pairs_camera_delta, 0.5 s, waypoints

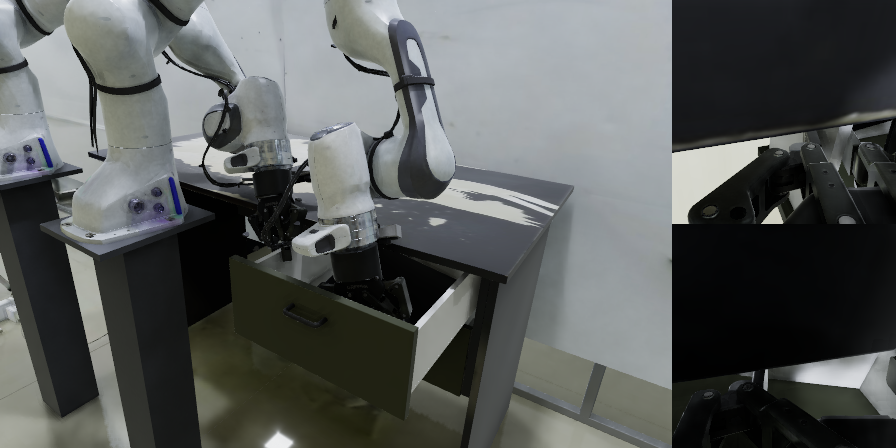R 54 192 726, 17 97 18, 94 -10 -33, 86. L -105 60 875, 12 99 -1, 83 -11 -55, 20. Camera 665, 3 -92 -39

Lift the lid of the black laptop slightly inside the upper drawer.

R: position x=+1 y=-11 z=+27 rotation rx=+1.1 ry=+0.0 rz=-1.1 grip=+1 | L: position x=-16 y=+9 z=-24 rotation rx=-0.9 ry=-0.3 rz=+0.6 grip=-20
